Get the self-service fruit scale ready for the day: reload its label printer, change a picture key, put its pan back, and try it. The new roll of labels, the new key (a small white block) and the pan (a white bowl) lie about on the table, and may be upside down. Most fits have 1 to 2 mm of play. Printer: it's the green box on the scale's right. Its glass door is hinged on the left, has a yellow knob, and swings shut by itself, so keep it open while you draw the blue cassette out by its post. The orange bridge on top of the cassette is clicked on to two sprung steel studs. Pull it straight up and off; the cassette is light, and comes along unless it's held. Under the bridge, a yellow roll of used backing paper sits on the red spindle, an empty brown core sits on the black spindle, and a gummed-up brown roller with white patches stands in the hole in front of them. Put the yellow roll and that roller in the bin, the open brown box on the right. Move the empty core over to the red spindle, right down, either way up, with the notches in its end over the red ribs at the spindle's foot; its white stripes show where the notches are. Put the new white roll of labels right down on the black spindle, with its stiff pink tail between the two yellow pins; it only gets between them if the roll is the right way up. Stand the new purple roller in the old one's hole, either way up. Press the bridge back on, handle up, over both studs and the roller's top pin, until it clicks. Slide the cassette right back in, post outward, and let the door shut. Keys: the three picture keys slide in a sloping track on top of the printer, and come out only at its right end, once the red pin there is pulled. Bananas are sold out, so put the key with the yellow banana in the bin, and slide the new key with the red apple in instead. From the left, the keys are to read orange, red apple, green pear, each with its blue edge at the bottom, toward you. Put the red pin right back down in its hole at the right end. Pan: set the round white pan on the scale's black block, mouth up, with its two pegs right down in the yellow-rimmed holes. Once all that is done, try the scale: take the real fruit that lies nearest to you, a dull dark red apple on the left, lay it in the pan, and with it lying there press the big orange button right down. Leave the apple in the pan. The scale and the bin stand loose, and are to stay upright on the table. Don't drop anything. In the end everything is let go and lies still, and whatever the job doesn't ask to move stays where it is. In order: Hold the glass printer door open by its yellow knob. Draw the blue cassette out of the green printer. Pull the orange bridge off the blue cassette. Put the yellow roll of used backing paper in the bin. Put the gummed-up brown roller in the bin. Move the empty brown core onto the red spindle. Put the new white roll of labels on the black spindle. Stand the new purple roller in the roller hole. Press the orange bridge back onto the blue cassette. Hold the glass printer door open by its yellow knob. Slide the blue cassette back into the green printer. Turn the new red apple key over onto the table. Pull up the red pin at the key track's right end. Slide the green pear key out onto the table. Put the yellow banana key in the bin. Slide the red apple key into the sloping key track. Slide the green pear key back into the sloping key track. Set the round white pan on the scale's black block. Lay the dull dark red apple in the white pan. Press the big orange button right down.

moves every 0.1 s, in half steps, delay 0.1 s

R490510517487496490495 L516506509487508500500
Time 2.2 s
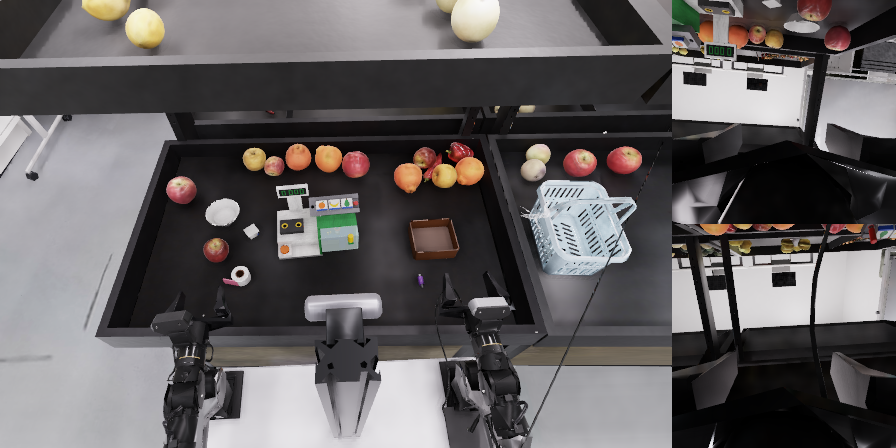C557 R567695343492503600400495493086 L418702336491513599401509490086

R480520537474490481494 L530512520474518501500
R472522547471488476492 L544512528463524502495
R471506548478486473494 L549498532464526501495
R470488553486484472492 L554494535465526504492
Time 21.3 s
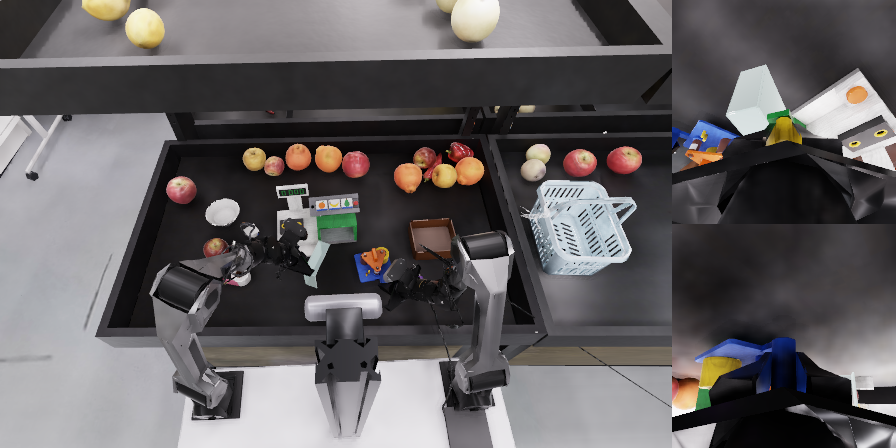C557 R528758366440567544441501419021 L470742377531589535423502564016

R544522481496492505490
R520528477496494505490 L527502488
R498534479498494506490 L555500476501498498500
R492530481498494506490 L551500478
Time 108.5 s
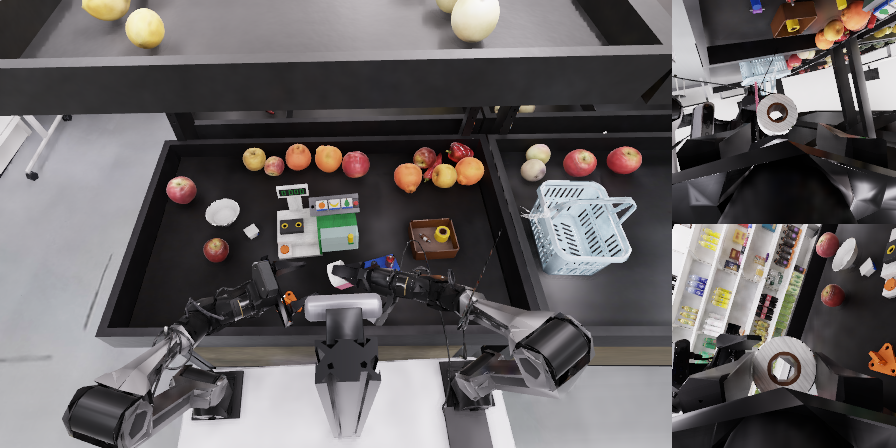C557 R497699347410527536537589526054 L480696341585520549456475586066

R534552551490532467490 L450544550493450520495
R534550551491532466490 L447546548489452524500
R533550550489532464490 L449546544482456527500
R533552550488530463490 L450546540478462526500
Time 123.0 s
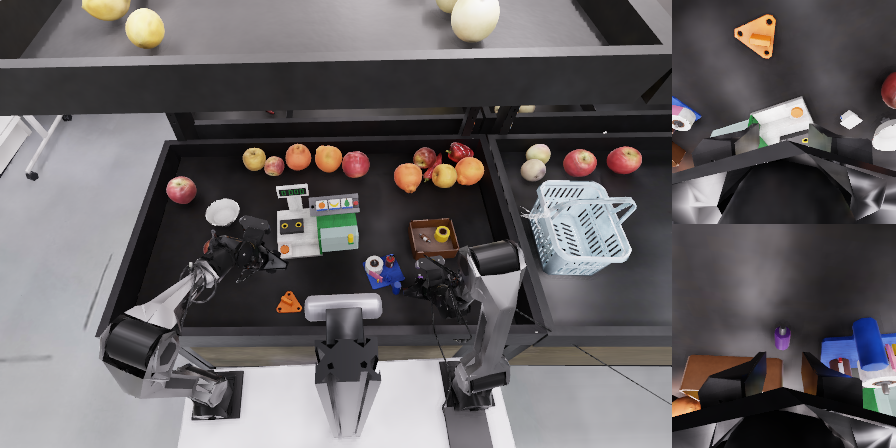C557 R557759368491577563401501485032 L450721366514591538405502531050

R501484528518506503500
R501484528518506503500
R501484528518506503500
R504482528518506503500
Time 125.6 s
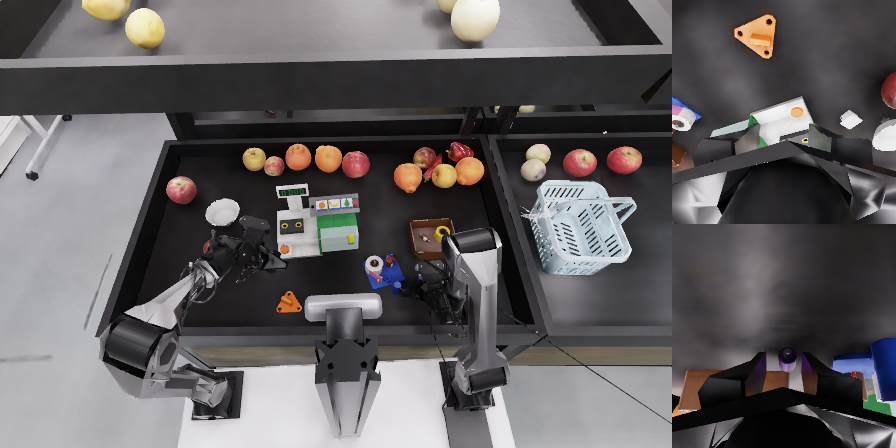C557 R558766372493573568401501489032 L450721366514591538405502531050

R496500499
R496498499
R496498499
R497498500500498500467
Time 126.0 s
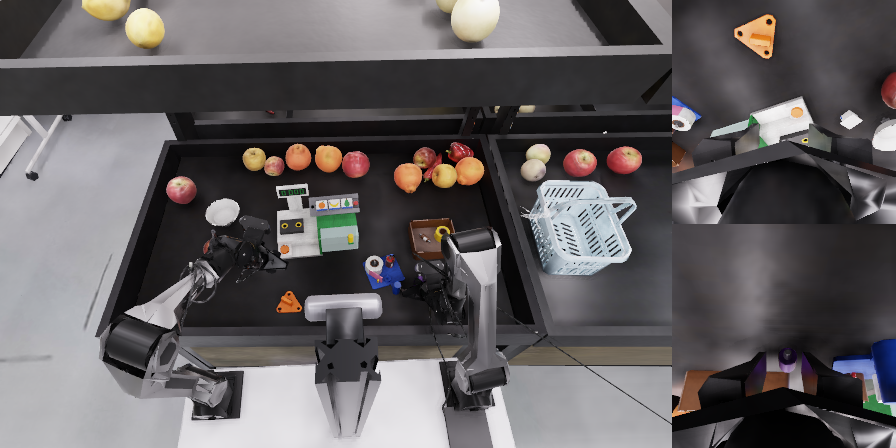C557 R558766372493572569401501489032 L450721366514591538405502531050

R498498499500498500467
R498498499500498500482
R500498500500498500485
R500498500500500500485
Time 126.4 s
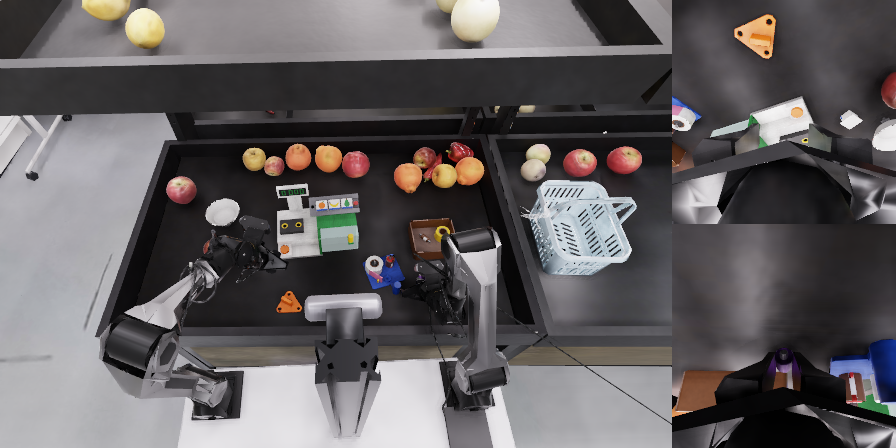C557 R557766372492572568401500488015 L450721366514591538405502531050

R500498500500500500485
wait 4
R500470500
R499440502499502502490
R490446497488514509490
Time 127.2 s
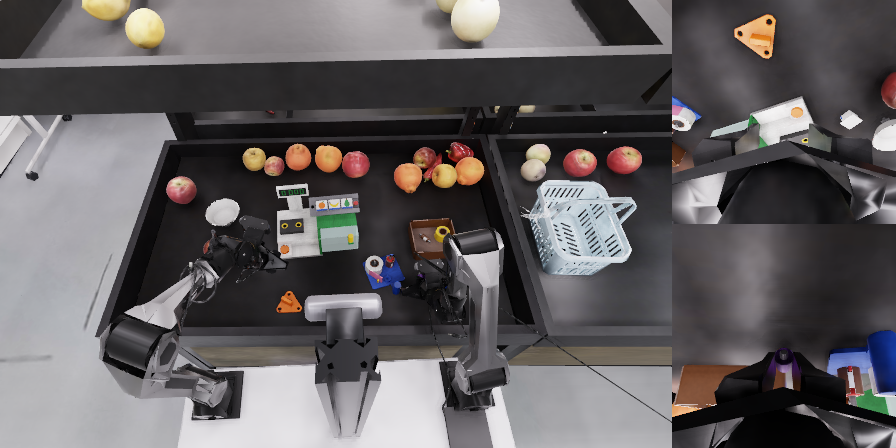C557 R557761373491571570401500487015 L450721366514591538405502531050

R483468492478526516490
R479486492473534522490
R478488496474538525490
R478490499475538526490
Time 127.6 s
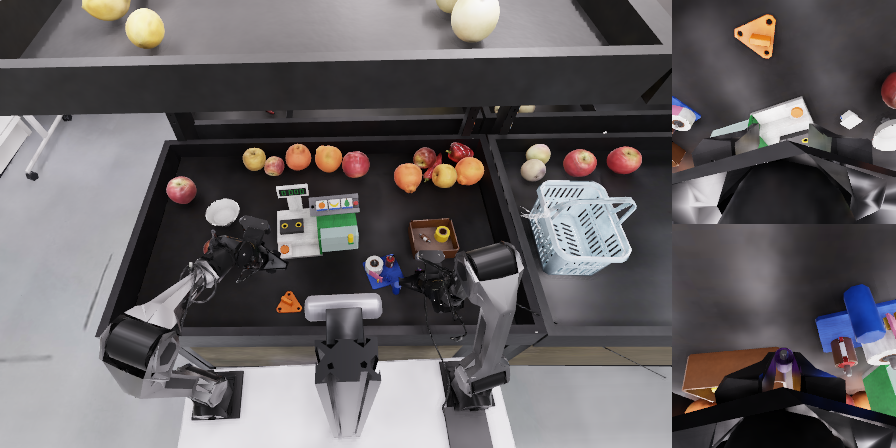C557 R554755373494578563401489504015 L450721366514591538405502531050

R477492498474536528490
R478494496474536528490
R478494496473534530490
R478494496473532530490
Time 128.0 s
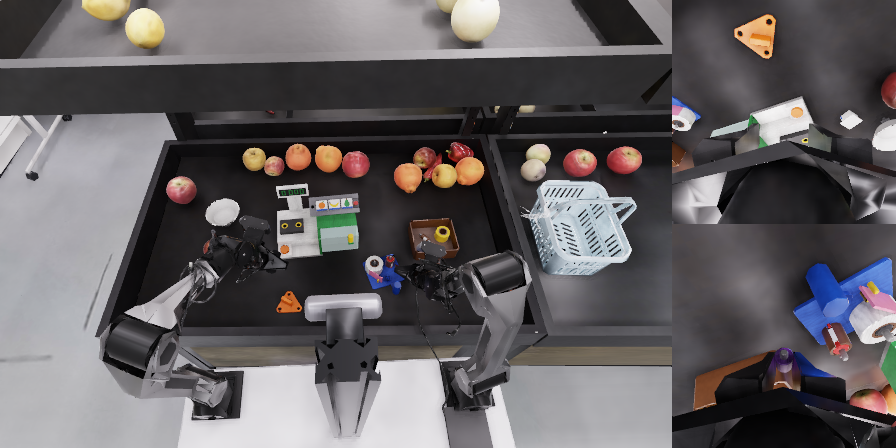C557 R550753373494584554407476526015 L450721366514591538405502531050

R476494495473532530490
R479494494471532528490
R480494493471532528490
R482496491470534527490
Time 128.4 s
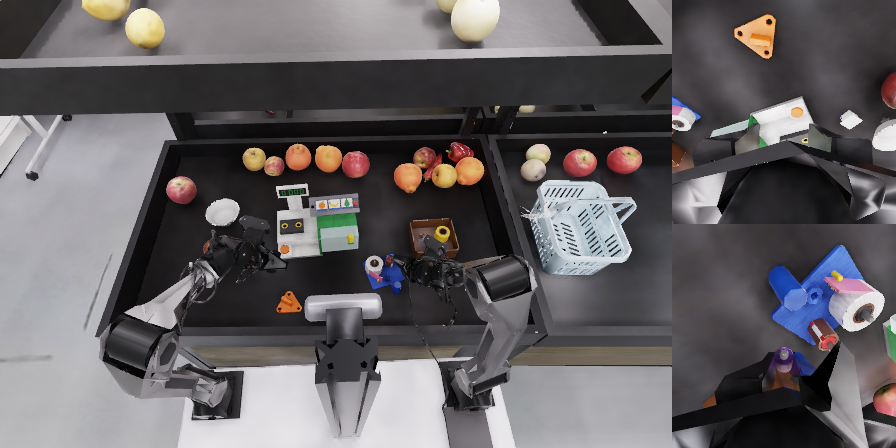C557 R546751373489588545418466546015 L450721366514591538405502531050

R480496490467534528490
R480494490465532526490
R480494490465532524490
R480494487465528524490
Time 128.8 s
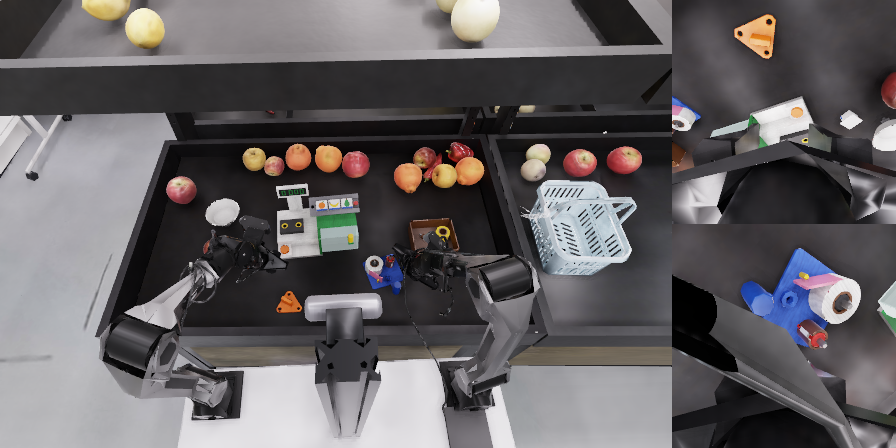C557 R543749374483592535435463566015 L450721366514591538405502531050

R481496486462528524490
R480500483461528526490
R479502482458528526490
R477504478457528528490
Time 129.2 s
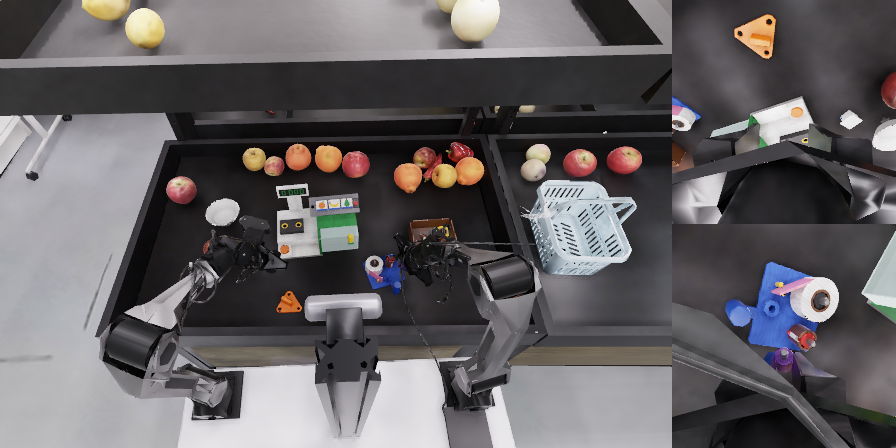C557 R540746375476594526452466580015 L450721366514591538405502531050

R477502478456526529490
R475502476454526531490
R474500475454524531490
R470498473453524532490
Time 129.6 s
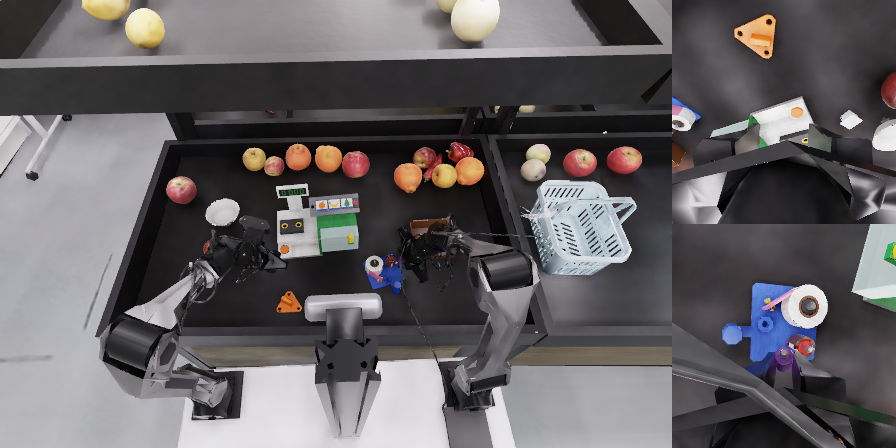C557 R538745376467593515470474592015 L450721366514591538405502531050

R469496472452522534490
R467494470451522536490
R466492469451520536490
R468510469457514530490
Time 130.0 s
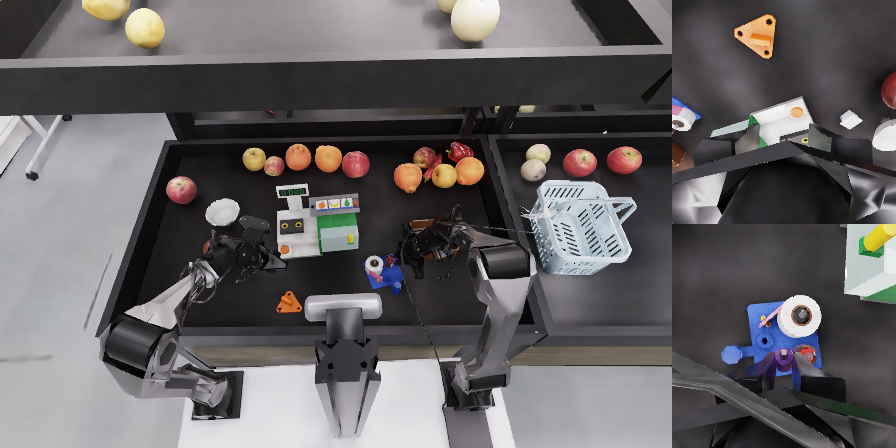C557 R536745377455589506487488598015 L450721366514591538405502531050

R471524468466508525490
R474530468473504520490
R477526468480498517490
R477522470484496515490
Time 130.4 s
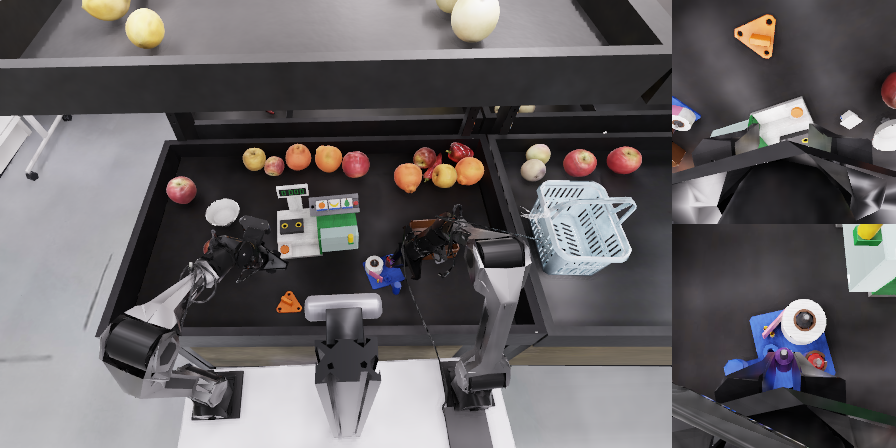C557 R535749377451587501494496600015 L450721366514591538405502531050

R479518472486496515490
R480516470485496514490
R481514468485496514490
R481514466485496514490
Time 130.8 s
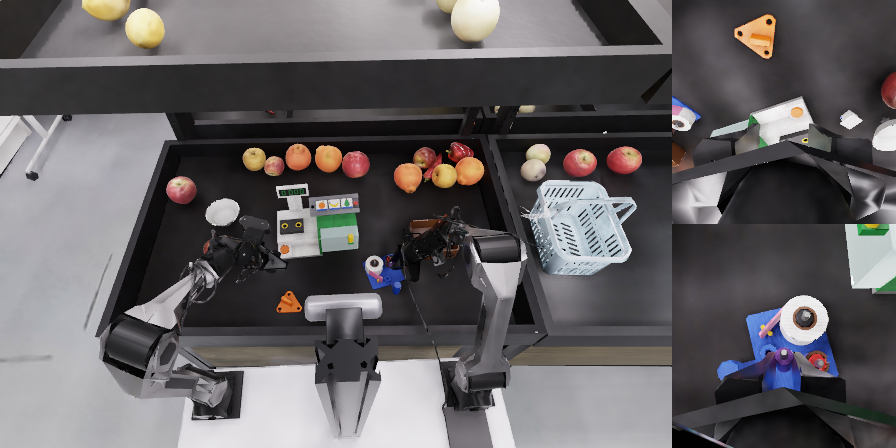C557 R535753377450587501494496600015 L450721366514591538405502531050

R481512466485494514490
R481508466485494514490
R481502466485494514490
R480496467486496512490
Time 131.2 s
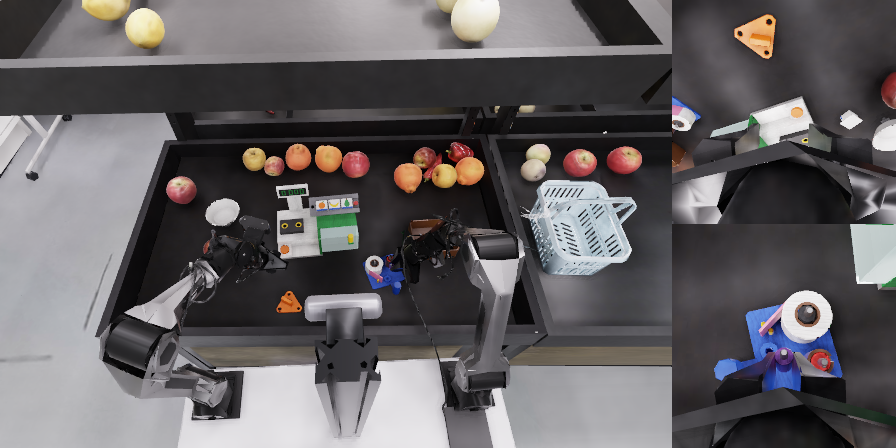C557 R535756377450587500494496600015 L450721366514591538405502531050

R478494466485496514490
R478494466485496514490
R480494467486494512490
R483494472487494510490
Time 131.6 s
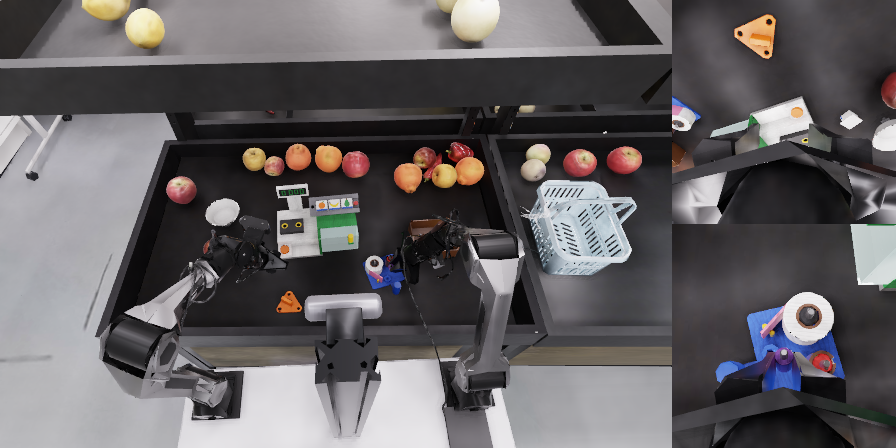C557 R534756376448585499494498600015 L450721366514591538405502531050

R488494479491496508490
R492496487494498505490
R496498492
hold
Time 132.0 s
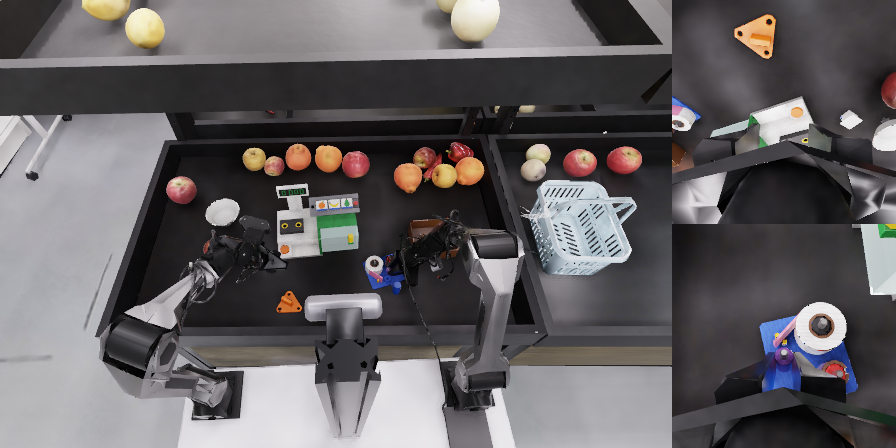C557 R533755373445584495492502600015 L450721366514591538405502531050

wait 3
R500508500
R500514500
R500520500
R500522503
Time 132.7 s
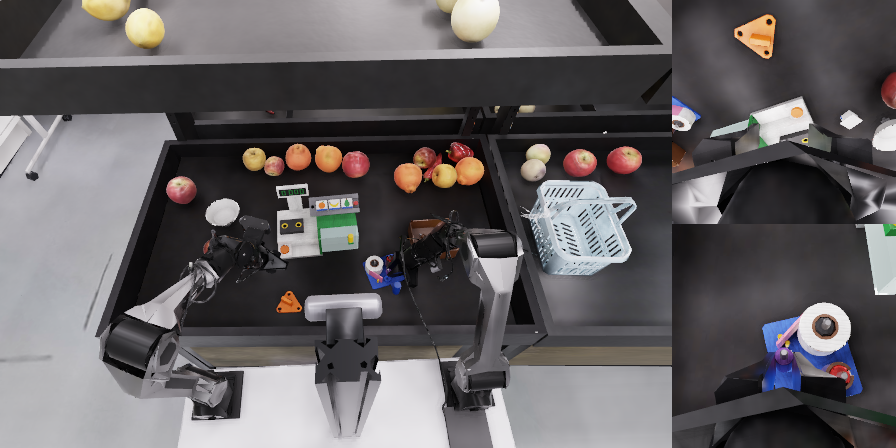C557 R532756372445583493492503600015 L450721366514591538405502531050

R501520506
R502520507
R502516507
R504514505
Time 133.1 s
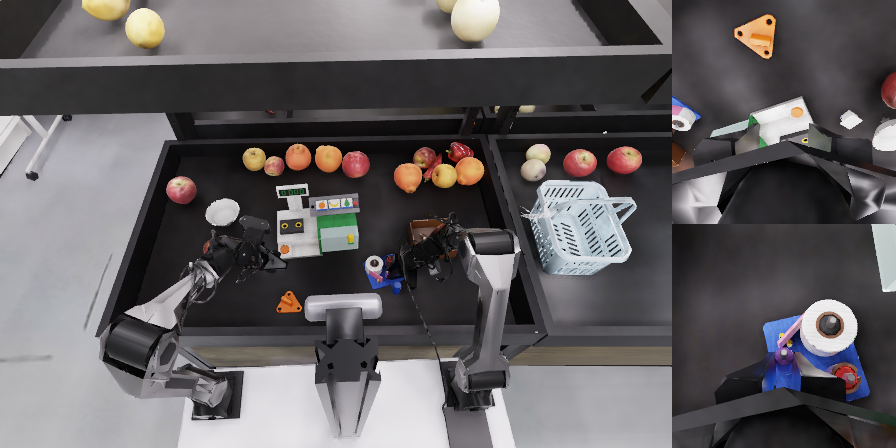C557 R532759372445583493492504600015 L450721366514591538405502531050

R504512505
R501512506
R499510504
R496508505
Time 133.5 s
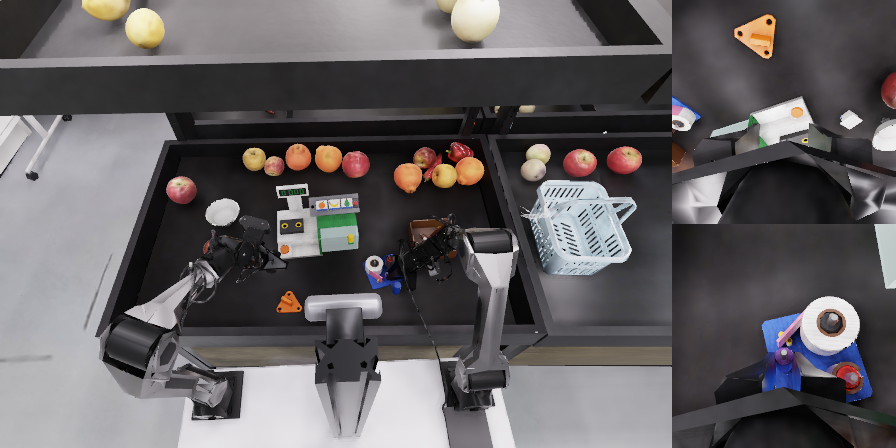C557 R532761372444583493493504600015 L450721366514591538405502531050

R498508503504500505490
R499508504503498512490
R503510502503498520490
R507508500501498526490
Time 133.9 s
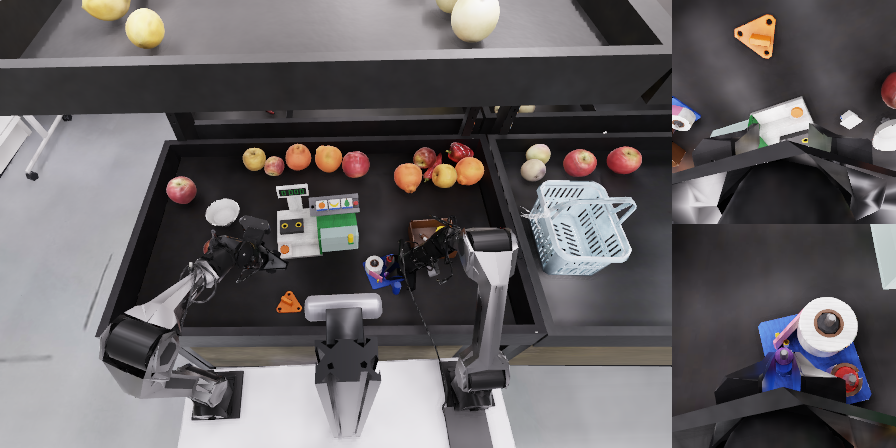C557 R532762373441581494493502600015 L450721366514591538405502531050

R506506499501498526490
R504504498499498524490
R501502498500498517490
R500500500501496508490
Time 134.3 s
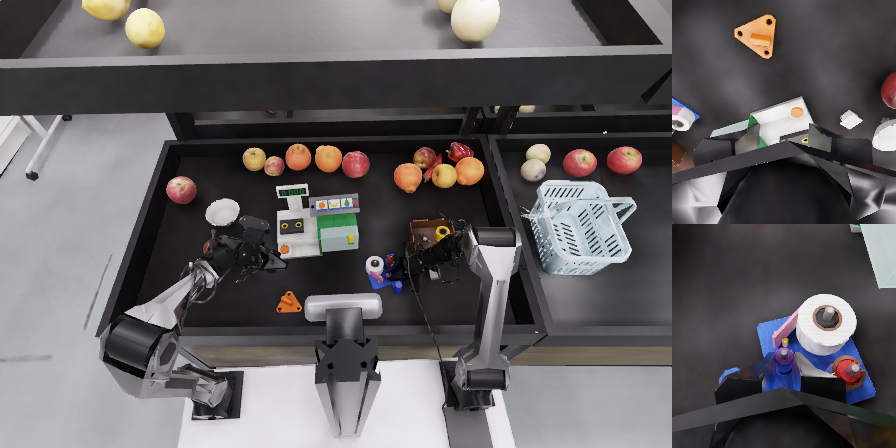C557 R533763373430571495494502600015 L450721366514591538405502531050

hold
hold
hold
R498500499500496503514
R498500499502498501510
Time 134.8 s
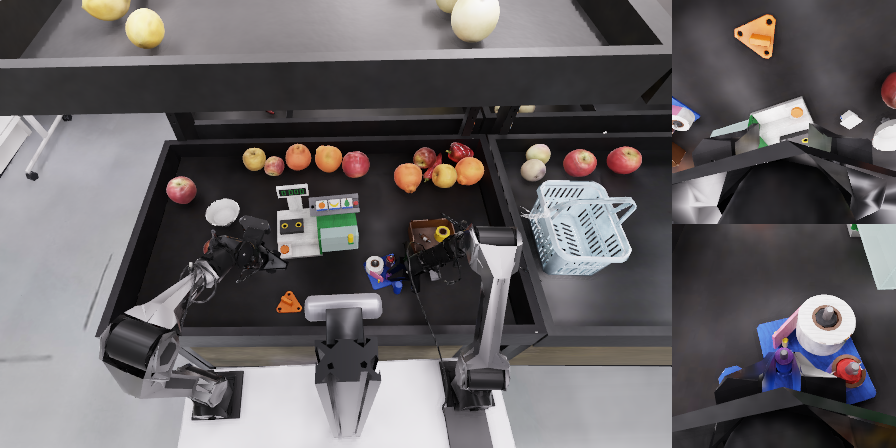C557 R533763373429570494494502600017 L450721366514591538405502531050

R498500499500498500507
hold
hold
hold
